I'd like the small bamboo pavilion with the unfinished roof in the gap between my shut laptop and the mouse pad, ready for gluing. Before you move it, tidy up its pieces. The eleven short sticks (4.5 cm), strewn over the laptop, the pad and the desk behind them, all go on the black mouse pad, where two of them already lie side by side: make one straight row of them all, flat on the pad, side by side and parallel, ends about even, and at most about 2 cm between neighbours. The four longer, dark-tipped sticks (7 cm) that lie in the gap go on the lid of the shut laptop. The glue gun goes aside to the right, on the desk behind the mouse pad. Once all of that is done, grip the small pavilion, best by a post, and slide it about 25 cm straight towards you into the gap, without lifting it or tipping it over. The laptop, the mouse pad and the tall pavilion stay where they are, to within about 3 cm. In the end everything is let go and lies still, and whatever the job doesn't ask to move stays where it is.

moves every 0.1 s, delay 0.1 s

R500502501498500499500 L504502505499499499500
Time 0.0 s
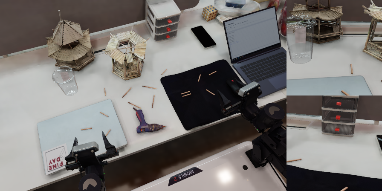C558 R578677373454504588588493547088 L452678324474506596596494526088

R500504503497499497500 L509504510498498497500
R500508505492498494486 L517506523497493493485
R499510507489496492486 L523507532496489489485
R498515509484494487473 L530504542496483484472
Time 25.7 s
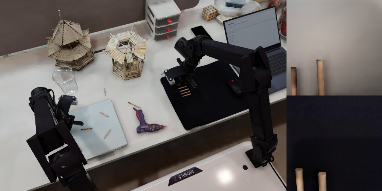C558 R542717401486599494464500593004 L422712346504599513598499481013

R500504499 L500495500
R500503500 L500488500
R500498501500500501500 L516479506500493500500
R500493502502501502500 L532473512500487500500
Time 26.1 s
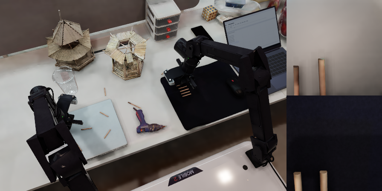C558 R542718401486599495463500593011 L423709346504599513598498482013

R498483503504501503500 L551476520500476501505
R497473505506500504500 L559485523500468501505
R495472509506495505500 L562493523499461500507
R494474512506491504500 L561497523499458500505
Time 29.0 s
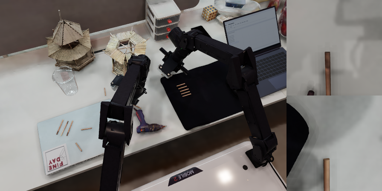C558 R524717421463593508426466558021 L484713376485599503547505588021

R497509504501501499479 L498520506
R499508501500501499479 L500515504
R501507499500501498491 L500508503501500499479
R501506499 L500504503501500499479
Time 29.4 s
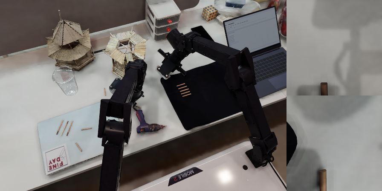C558 R523718422462592509427464558003 L483719377484599503547505588010

R501504499 L501504504501500499491
R502502499 L502504504
R504496498 L503496503
R505491498 L503488503
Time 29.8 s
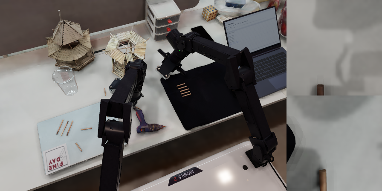C558 R523718422462592510427464558003 L483719377484599503547505588003

R509484495498506497498 L489474493500510499498
R512477493498511498498 L474463483500520500498
R516474489498517498498 L453465475500532500498
R520477486498520498498 L441475472501539499498
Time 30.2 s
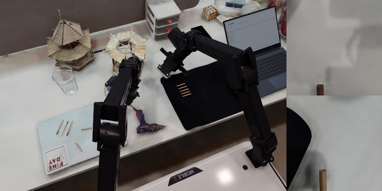C558 R527713419467594510432469567003 L475708372487599506563504577003

R523484483497522497498 L437489470500544499498
R523487483498523497498 L438494472501547500498
R520490484498521498498 L440496473502548500498
R517492486499519499498 L439497472502548499498
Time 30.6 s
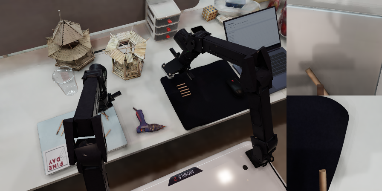C558 R536709411474596513451476583003 L450706359494599510593502536003

R514494490500514499498 L443496474502543499498
R512495492500511499498 L448497476502538500498
R508495495501507500498 L466497483502527500498
R505496497501505500498 L479497488502518499498
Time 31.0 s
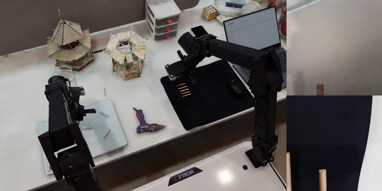C558 R540709407478596514461478590003 L431706351500599512600500498003

R502495500502503500498 L494498496501510498498
R501496502 L500498499501505498498
R500495502 L503498501501503499498
R500495502 L503498502
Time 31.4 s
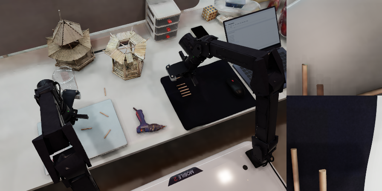C558 R541709406479597515464478591003 L427706348502599513599500487003

R500496502 L502498501
R500496502 L502498501
R499497501 L502499501
R500498500
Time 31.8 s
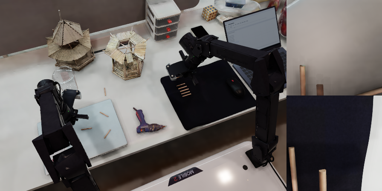C558 R541708407479596516465477591003 L427706348503599513599499486003

hold
hold
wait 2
R500508498 L500508500
R501517496 L500518499
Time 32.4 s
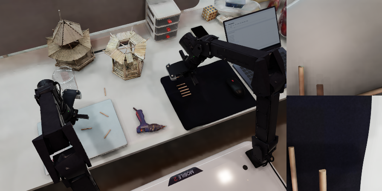C558 R541708406479596517465477591003 L427706348503599513599499485003

R500523495 L499520500
R499523497 L499517503
R497518500 L499511503500500500514
R497514502 L499507501500500500510
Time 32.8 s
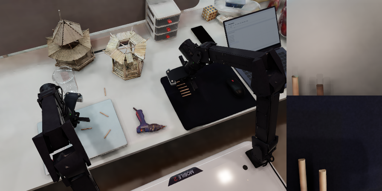C558 R541716405478596517465476590003 L427711348503599513599499485006

R498509501499500500514 L500504500500500500507
R499506500499500500508 L500503500
R500504500499500500505 L500500500
R500503500 L500498500
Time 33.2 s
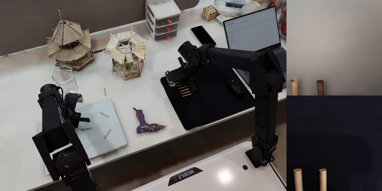C558 R541717405478596517465476590011 L427712348503599513599499485013

R499499500500500501500 L500491499
R499494501501500502500 L501484498
R498483503503500503500 L504481490503493500500
R497474504505500505500 L506482483505487501500
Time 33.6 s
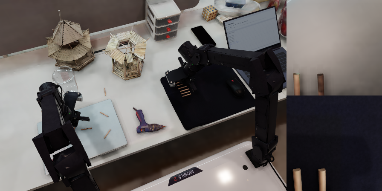C558 R541715406477596518465474590011 L428707347502599515599500486013

R490469491503508506509 L508486476508480502506
R483469477499516506509 L508489475510476503506
R471477457496528508524 L508492473511473504508
R467486446494538509520 L506493474512471504505
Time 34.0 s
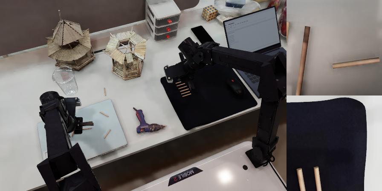C558 R534704398474593525483470594027 L433703337495597525599502513020

R464491443493545511531 L506495474512471504500
R464491447494548512521 L506496475512471504500
R466491449494550512515 L505497477510474504500
R467491448494550512505 L504497478509477503500
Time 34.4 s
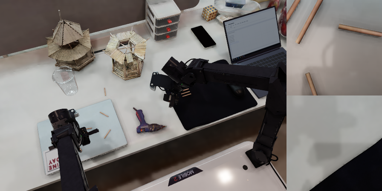C558 R521701379476592530529477593058 L436701327483593533591503541022

R466492447494549512500 L503498482507482503500
R467494447494549511500 L502499485506485503500
R470495450495544510500 L500500490504489502500
R474495455496539508500 L498499493502492502500
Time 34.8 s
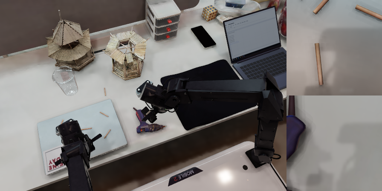C558 R506698357482592535577491563061 L439700321473589536581501558022

R484497469498527505500 L497500497501496501500
R491498481500518502500 L497501498
R498499495501510500500 L498501499
R501499502502505500500 L498500500
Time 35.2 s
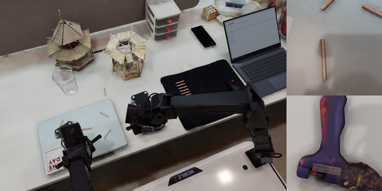C558 R498697345487592536593499537061 L439700320472589536579500561022

R502500504 L498501500
R501500504 L498501499
R501499504 L498500500
R501499504 L498500500
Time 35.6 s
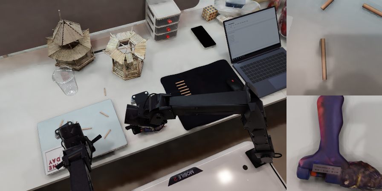C558 R499697345487592537593499536061 L439700319471589536579500562022

R501500503
hold
hold
hold
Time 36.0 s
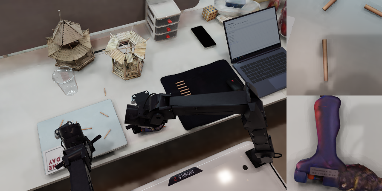C558 R499697346488592538594498535061 L438700319471589536578501562022

hold
R498510506
R496520511500499500500
R492531516500497500500
R490538519499496499500
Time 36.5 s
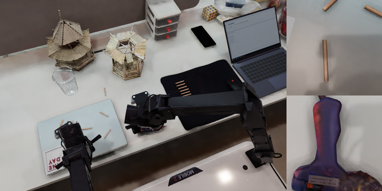C558 R498703349488591539593498536061 L438700320471589536578501562022

R490537517499497500500
R491533513
R492523507 L496509506500499500500
R494517503 L491518512500498500500
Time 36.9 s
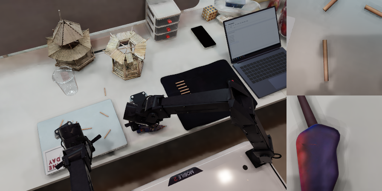C558 R496715356488591539593497536061 L438701320471589536578501562022

R497509500499498500460 L488525516500497501500
R498505498498498500460 L487525518501497501500
R498502498498498500460 L490520515
R499502497498499500464 L493514511
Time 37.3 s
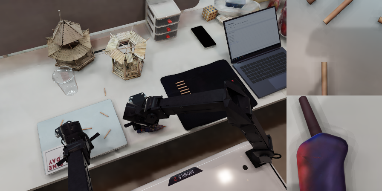C558 R496717357487591539593497537038 L434711325470589534576502565022

R499502497499499500464 L496506505501500501478
R499503497499499500464 L499502502501500500478
R500495496 L500500501501501500490
R500487495
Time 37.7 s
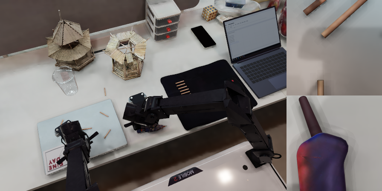C558 R496717357487591539593497537038 L433713327469588535576501565003

R510474507 L502496499
R518462522 L503493498
R528465546 L510485499499503500498
R536479563 L516479502499506500498
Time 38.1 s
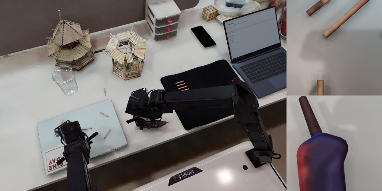C558 R501707363486592537592499538038 L434710326469588535576501564003

R539493569501500499490 L530481509499512499498
R535497568 L541486514499516499498
R532497567501499502490 L548492519499520499498
R531497567 L549494522499521500498
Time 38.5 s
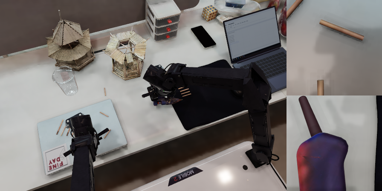C558 R515708387489593536594497535038 L445705331476588540586501551003

R532498568 L549497523499523500498
R531499569 L549499524500524500498
R531501568 L550500525500525500498
R531500568501499500490 L551499527501527500498
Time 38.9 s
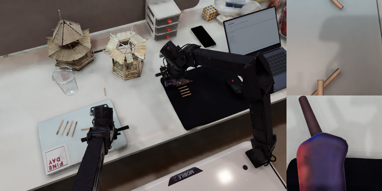C558 R531709416488592536594499534038 L466704340490589545598501520003

R532500568 L551499527501528500498
R533501567 L550499527501528500498
R531501559 L551499526501528499498
R528500553 L551499526501529499498
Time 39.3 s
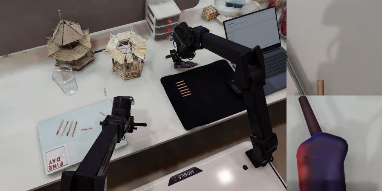C558 R544710442488592537594499533038 L485705350506589545599501486003

R519499536 L552500525501529499498
R510499521 L552499525501530500498
R502498507 L552499524501529500498
R499496503 L551500523500529499498
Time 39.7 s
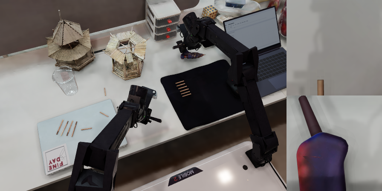C558 R550712452488593536594499535038 L504705360522588541588501452003

R499495501 L551501521499529499498
R498495502 L552501520499529499498
R498495502 L552501520499527500498
R498495502 L552501519499527500498
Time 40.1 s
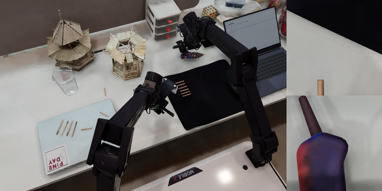C558 R550711452488593535594499535038 L520706368533588533570500429003

R499497501 L550501518499525500498
L549501516498523499498
L541501512498519499498
R499498501 L533500508498515499498
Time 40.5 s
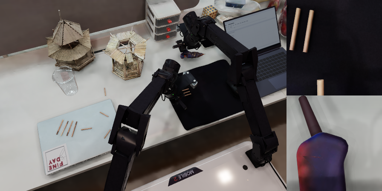C558 R550711452488593536594499535038 L538707377541588522547501412003

L522499504498511499498
L515499501498507499498
L508499497498504499498
L505498496498503499498
